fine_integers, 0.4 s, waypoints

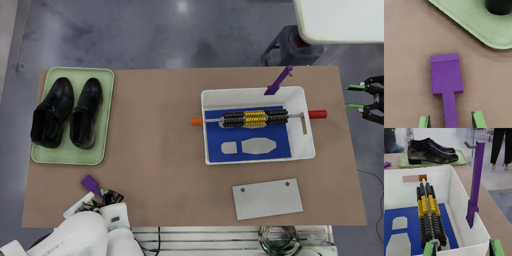R 538 -458 224, 18 97 -19, 98 -17 8, 50. L 263 305 52, 46 51 -72, 74 -67 0, 36. Camera 305 3 847, 23 -1 -97, -2 -100 0
53813,-45828,22435,-14549,-13154,-12899,5016,26322,30500,5208,-24337,-10768,-9794,3584

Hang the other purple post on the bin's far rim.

53820,-45846,22433,-14538,-13153,-12894,4966,27121,31474,1874,-24340,-10771,-9787,3564
